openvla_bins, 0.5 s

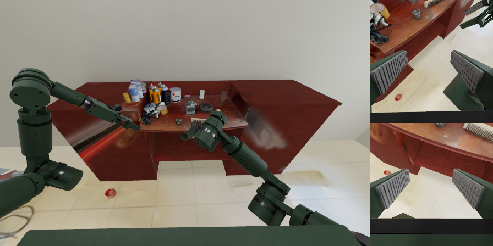R 28 80 732, -24 28 93, 92 -25 31, 73. L -246 9 613, 43 36 83, 71 42 -56, 73. Base. Camera 616, -1 -79 -61

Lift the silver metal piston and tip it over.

128 128 128 128 128 128 227 128 128 128 128 128 128 226 147 133 128
